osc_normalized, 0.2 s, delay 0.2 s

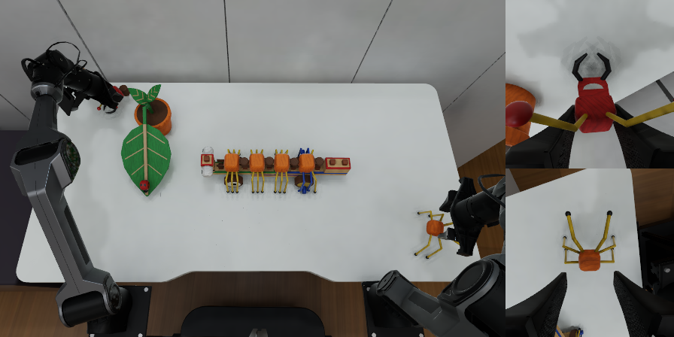R 156 -448 135, 1 1 -100, -96 28 -1, 58. L 564 386 63, 32 -29 -90, 73 68 4, 40. Camera -1 -1 854, 38 -1 -93, -2 -100 1

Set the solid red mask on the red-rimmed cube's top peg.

[0.000, 0.000, 0.000, 0.000, 0.000, 0.000, -0.18, 0.012, -0.107, 0.278, 0.025, -0.113, -0.024, 1.00]
